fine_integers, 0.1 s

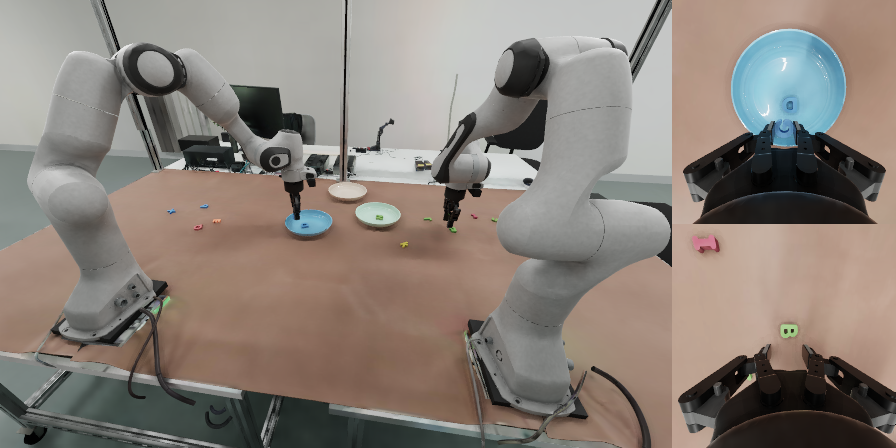R 556 -475 46, -1 -1 -100, -100 -7 1, 49. L 473 144 67, -1 -1 -100, -92 -40 1, 28. Camera -470 -168 625, 84 13 -53, 16 -99 0
55603,-47480,4569,22922,-21300,36,4874,47316,14397,6689,26239,-17123,-45,2805

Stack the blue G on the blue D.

55394,-48002,4457,23006,-21319,10,4881,47104,13876,6559,26273,-17134,-63,17
